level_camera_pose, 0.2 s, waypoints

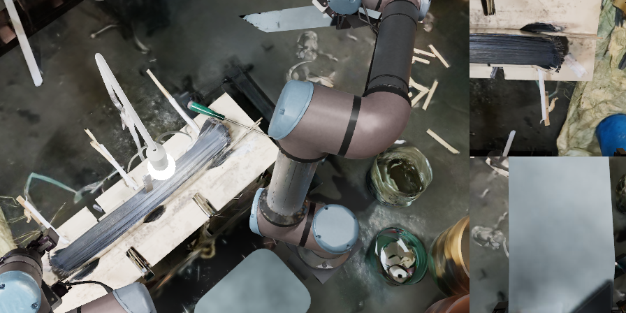R 283 1323 845, 0 100 -1, 14 -1 -99, 78. L -421 1102 161, -31 87 37, -75 2 -66, 88. Camera 1959, 0 95 31, 100 0 0
R571831461500600499514499401078 L395775290469587537425502434088

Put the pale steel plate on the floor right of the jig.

R576857475500600500495500400037
